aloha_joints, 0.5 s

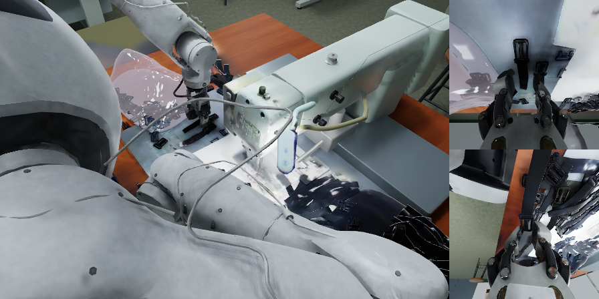R joints -10 -51 -28 -133 -45 -6 71, 172 -92 57, 5 10 -99, 92 39 8, 22. L joints -6 -57 40 -80 -41 30 -38, 423 243 22, 0 0 -100, 1 -100 0, 37. Camera 50 -396 720, 39 53 -75, 81 -59 0
[-0.110, -0.990, 0.707, -1.398, -0.719, 0.526, -0.664, 0.30, -0.169, -0.895, -0.494, -2.323, -0.792, -0.109, 1.246, 0.19]

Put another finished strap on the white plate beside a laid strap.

[-0.109, -0.990, 0.707, -1.398, -0.719, 0.526, -0.664, 0.30, -0.187, -0.863, -0.456, -2.317, -0.736, -0.031, 1.240, 0.00]
